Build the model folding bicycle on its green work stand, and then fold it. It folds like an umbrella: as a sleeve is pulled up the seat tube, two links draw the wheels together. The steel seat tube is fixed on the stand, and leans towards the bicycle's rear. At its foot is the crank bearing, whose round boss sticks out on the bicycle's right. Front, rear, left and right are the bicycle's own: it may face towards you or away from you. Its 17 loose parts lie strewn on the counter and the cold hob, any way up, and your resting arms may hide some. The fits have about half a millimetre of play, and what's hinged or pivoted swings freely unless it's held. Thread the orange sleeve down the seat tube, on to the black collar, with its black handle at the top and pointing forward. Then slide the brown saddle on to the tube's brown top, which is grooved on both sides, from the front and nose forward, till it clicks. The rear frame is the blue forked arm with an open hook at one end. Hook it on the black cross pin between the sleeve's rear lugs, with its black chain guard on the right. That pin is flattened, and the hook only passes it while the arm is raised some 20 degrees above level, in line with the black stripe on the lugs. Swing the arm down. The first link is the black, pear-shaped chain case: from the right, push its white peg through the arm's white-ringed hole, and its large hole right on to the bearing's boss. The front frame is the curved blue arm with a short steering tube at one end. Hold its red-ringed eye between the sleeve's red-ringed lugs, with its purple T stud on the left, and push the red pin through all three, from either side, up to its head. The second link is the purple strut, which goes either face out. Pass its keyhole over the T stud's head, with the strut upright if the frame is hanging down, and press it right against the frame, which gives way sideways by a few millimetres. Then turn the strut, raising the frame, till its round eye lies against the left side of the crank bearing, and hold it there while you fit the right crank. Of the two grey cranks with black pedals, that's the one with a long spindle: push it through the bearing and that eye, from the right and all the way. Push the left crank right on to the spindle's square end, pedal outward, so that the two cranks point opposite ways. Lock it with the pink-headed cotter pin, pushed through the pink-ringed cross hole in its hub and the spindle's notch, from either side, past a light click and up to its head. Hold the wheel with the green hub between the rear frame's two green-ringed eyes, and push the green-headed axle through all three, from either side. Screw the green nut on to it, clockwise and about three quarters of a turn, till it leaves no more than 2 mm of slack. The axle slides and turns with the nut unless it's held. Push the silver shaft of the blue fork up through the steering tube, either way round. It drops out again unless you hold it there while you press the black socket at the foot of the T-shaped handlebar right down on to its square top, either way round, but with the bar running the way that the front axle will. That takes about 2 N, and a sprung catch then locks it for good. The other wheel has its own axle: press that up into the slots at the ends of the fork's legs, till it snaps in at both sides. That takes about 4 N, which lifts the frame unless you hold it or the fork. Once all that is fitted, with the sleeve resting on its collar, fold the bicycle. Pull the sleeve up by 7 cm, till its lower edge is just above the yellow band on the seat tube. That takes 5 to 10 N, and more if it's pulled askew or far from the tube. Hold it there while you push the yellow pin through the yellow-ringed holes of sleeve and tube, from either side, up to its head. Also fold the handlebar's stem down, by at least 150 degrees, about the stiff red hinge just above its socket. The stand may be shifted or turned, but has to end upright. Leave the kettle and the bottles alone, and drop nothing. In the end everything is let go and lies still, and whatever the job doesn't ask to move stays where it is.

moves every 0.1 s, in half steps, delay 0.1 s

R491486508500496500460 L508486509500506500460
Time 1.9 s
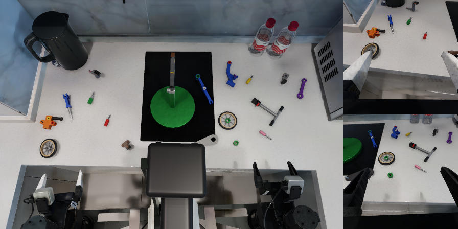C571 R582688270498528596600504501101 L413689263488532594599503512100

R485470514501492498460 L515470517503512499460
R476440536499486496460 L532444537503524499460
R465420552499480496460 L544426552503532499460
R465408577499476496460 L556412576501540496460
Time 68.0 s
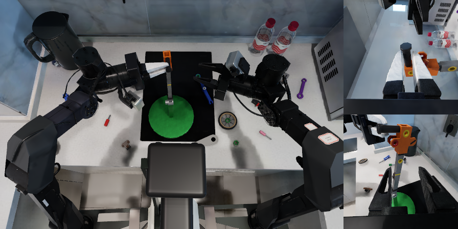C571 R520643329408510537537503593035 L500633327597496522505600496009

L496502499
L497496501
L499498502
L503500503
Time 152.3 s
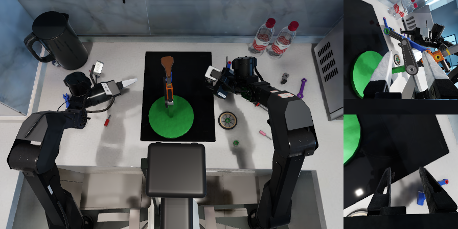C571 R544708354451573547544474586037 L466679342584520550541416465039

R639562517467518513500 L361448435526460576500
R635552511470520514500 L365460417520464578500
R606538502479516512500 L376474400512472575500
R582526501484514510500 L387482393506478573500
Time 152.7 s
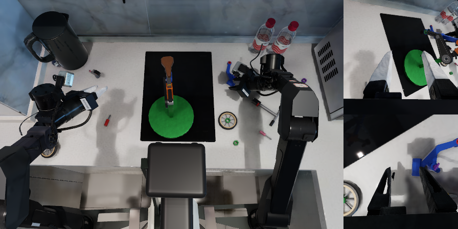C571 R568720357448578535554498584037 L440673330548547574586459470039

R542512499492508506500 L413492403500482559500
R516500503 L434494416498488546500
L461496446498494527500
L475498467498494514500
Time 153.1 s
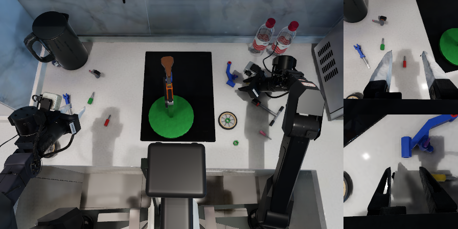C571 R577722357447578534558504581037 L424672313520560577598496478039

L488500486500496506500
L494504492
L497502497
L496500499
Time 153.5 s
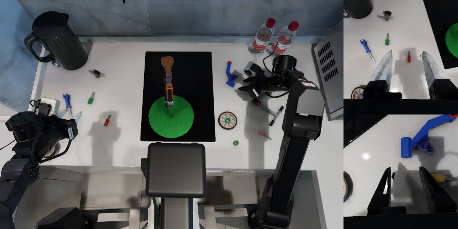C571 R577722357447578534558504581037 L423673311516562577598500480039

hold
hold
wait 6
R492512504
R482524509
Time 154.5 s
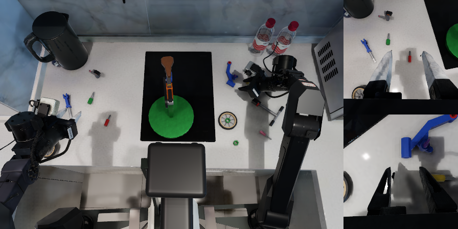C571 R577722357447578534558504581037 L422673310515561577598500480039

R472538516501498503500
R462552520
R467548517
R470540514
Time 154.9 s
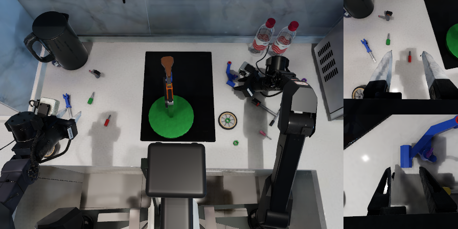C571 R572728360446577534558504582037 L422673310515561577598500480039

R482524511
R487514508
R494506505
R497504501
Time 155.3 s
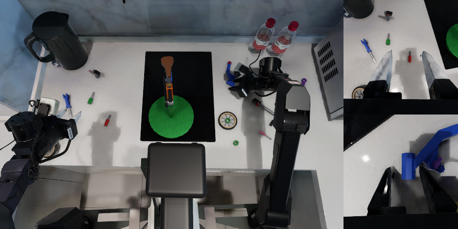C571 R569732362446577534557504582037 L422673310515561577598500480039

R497502501500500500463
R497502501500500500463
R497502501500500500478
R498504499500500500482
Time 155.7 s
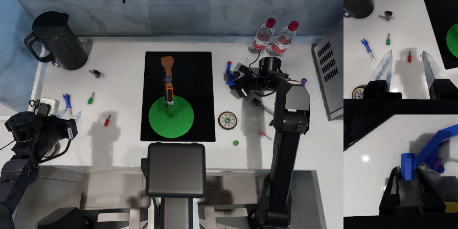C571 R569732362446577534557504582019 L422673310515561577598500480039

R498502499500500500482
R497502501500500500482
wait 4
R501494498
R505484497
R497470495
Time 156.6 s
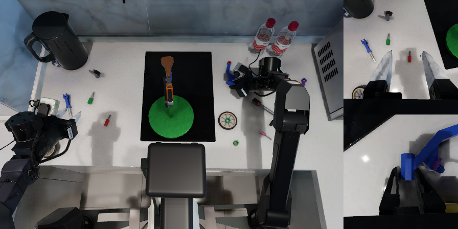C571 R569732362446577534557504582019 L422673310515561577598500480039

R491462489499502497490
R463456478497506495490
R438460464496508492490
R408474439498510493490
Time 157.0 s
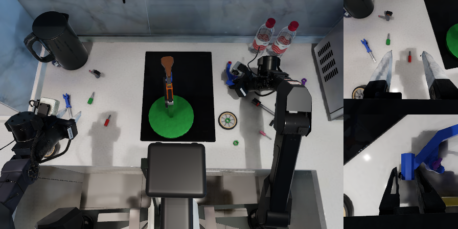C571 R565727359449579534561505579019 L422673310515561577598500480039

R396486423498514493490
R396494404498514493490
R404496398499514496490
R422494394503514499490
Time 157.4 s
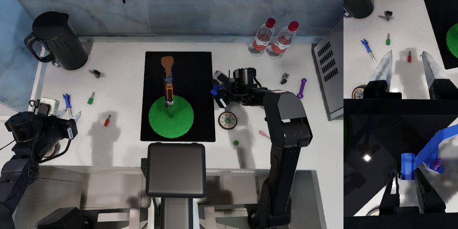C571 R547726345459583538571503570019 L422673310515561577598500480039

R434492391504512501490
R450490388506514502490
R458486386507516504490
R476484392506514506490
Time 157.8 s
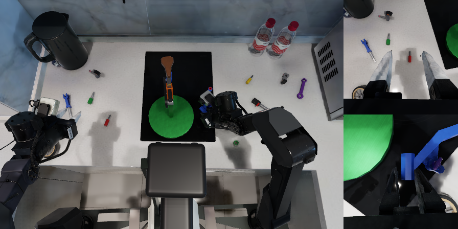C571 R535725325464582545580502561019 L422673310515561577598500480039

R485482401506512508490
R496484425506510506490
R500486441506506506490
R503492470
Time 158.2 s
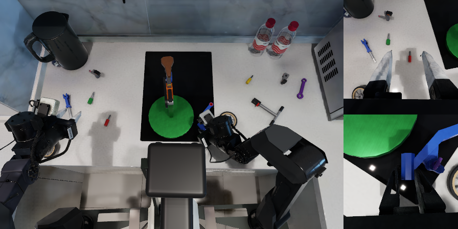C571 R533723308465578551585503553019 L422673310515561577598500480039

R502494488
R499494502
R499494502
R501494503
R501494503
R501494503
R501496503
R501496503
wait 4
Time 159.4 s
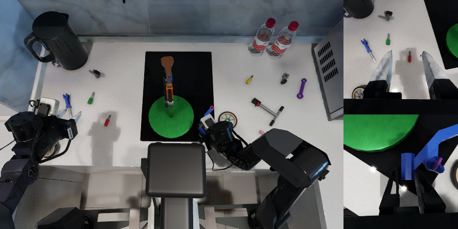C571 R533722305465578552585503553019 L422673310515561577598500480039

hold
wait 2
R499516502
R496532505499500497490
R497550501
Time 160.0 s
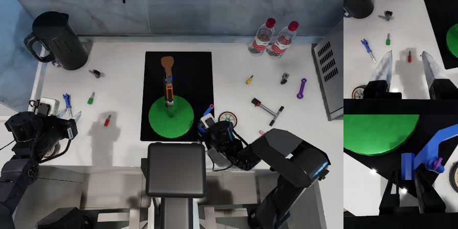C571 R532722306464576554585504552019 L422673310515561577598500480039

R501556503
R504542501
R505530497
R503516497
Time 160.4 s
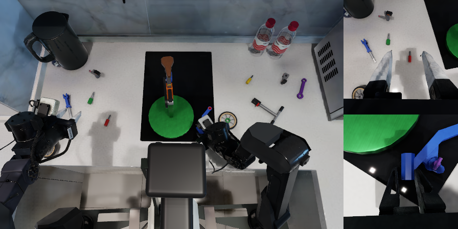C571 R532730307465577553585503552019 L422673310515561577598500480039

R503506499
R503504499
R503506499
R503506497
R501504496
R501504498
R501504498
R501504498
R503506497
R501506496
R501504498
R501504498
R501504498
R501504496
R503504497
R501504498
R501504498
R501504498
R501504498
R501504498
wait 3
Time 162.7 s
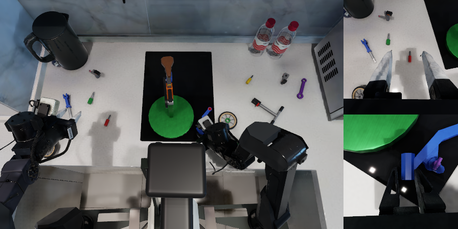C571 R532731307465577553585503552019 L422673310515561577598500480039

hold
R500500500500500500514
R500500500500500500514
R500498500500500500512
hold
R502492494
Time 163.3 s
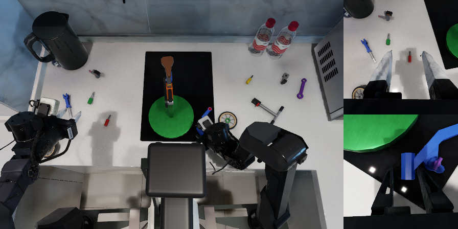C571 R532731306465578553585503552031 L422673310515561577598500480039

R505486491
R505472491501502503500
R504462493
R486458510498506508500
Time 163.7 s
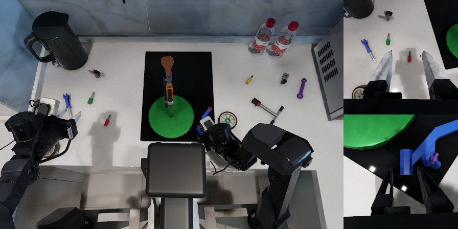C571 R533729305466578552586503552031 L422673310515561577598500480039

R470458528494510513500
R453464563486518517500
R444474585478526516500
R452486598469534513500
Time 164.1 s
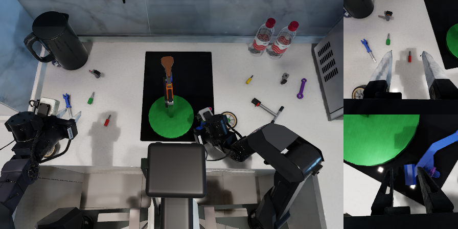C571 R528723311465580549590514541031 L422673310515561577598500480039

R467498592457538510500
R494506580451546503500
R512508569448552500500
R529502549444554497500
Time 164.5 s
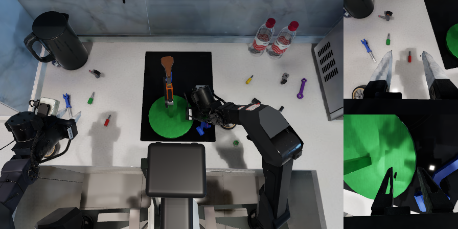C571 R523723326472591530596527506031 L422673310515561577598500480039

R541496536443556495500
R549486518448558492500
R555480507451558489500
R548480494459546489500
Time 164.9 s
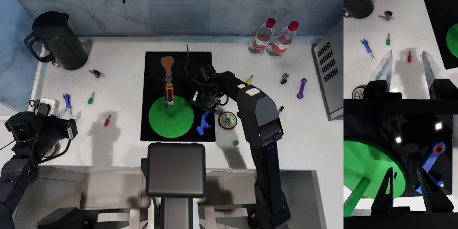C571 R531721330483599500589515458031 L422673310515561577598500480039

R538484493469536490500
R523490493483522495500
R511494499492510498500
R504496499
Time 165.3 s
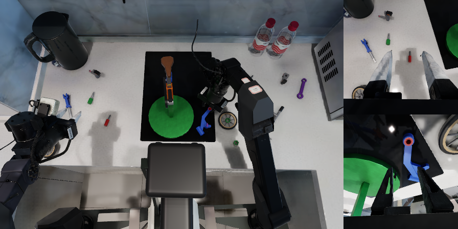C571 R538719328487598484579501438031 L422673310515561577598500480039

hold
hold
hold
R498512499
R494522498503500499500
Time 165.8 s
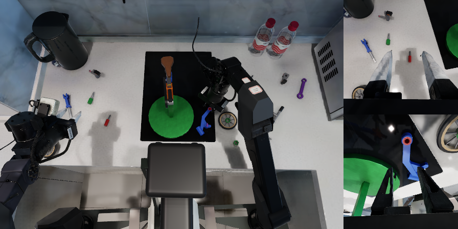C571 R538719328487598484578500437031 L422673310515561577598500480039

R494540494504500499500
R493550489
R496548486
R495542488
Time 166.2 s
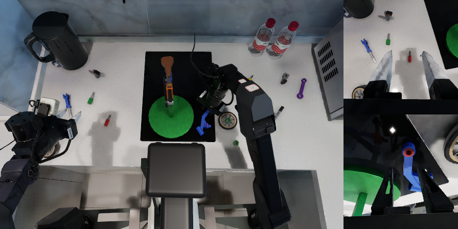C571 R537727327487598485577501436031 L422673310515561577598500480039

R496526492
R495516494
R497506497
R496502499
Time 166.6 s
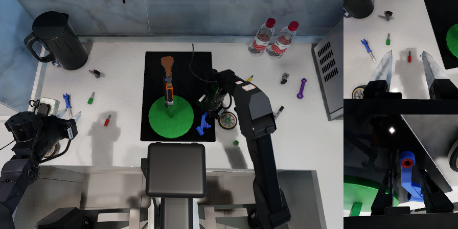C571 R537732326487598485577501436031 L422673310515561577598500480039

R496500501500500500469
R496498501500500500469
R496498501502500501483
R496500499500500500488
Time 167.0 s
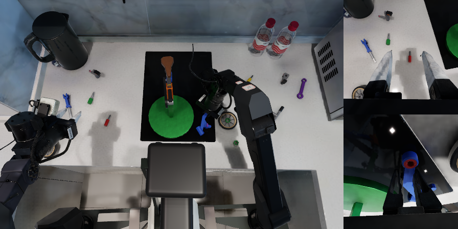C571 R537732326487598485577501436013 L422673310515561577598500480039

R496498499500500500488
R496498499500500500488
hold
R496498499
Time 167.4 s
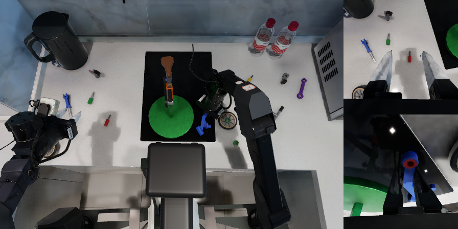C571 R537732326487598485577501436013 L422673310515561577598500480039

hold
hold
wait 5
R500492500 L517498507499506496500
R501482503 L533496515501512490500
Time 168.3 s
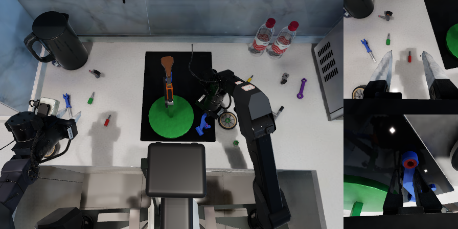C571 R536732326487598485577501436013 L422672310516561577598500480039

R494466505503496505490 L570492524500526479500
R488456505505494510490 L597496533498536472500
R470444503511484526490 L628494532498546466500
R455436504515474538490 L647494528496554461500
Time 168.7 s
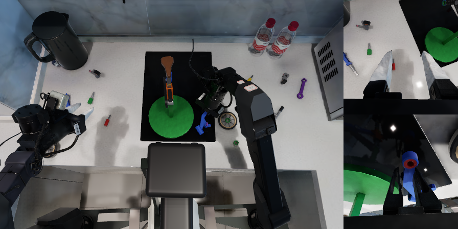C571 R535727326482597485579505439013 L437670314539556573591486462039

R441432502523464553490 L656492510492558460500
R431434499532456565490 L657492500489558461500
R437428488540452565490 L643492485488554465500
R445424481545452564490 L629492478489550469500
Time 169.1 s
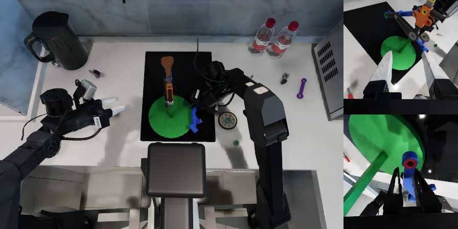C571 R521714326448585492582547468013 L466666315577542548563461433039

R455416471551454564490 L595496478490538478500
R461412465553456563490 L571498482494528486500
R475410454557458560490 L537502491496514492500
R483412448559460559490 L516502497499506497500
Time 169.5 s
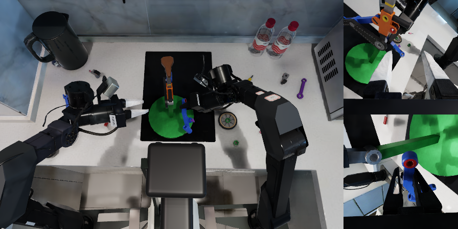C571 R511697320417555493553583517013 L482664311591532526540451423039

R492426447551468550490 L504502499
R494436452546472542490 L504502499
R491458470536478532490 L504502499
R484474484528486526490 L504502499
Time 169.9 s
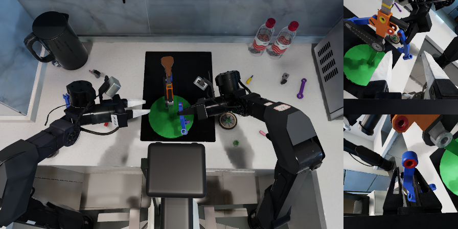C571 R508682310405527487515582556013 L483664311592531526539450422039

R473486498523488520490 L504502499
R467492506520488517490 L504502499
R467498511517490514490 L504504499
R472500508513492512490 L503502499
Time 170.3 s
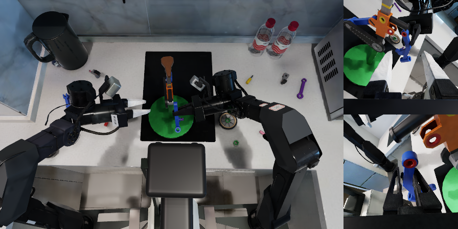C571 R503679310403516482500573568013 L483664311592531525539450422039

R482498505508496509490 L503502499
R489498503507498504490 L503502499
R496500501
hold
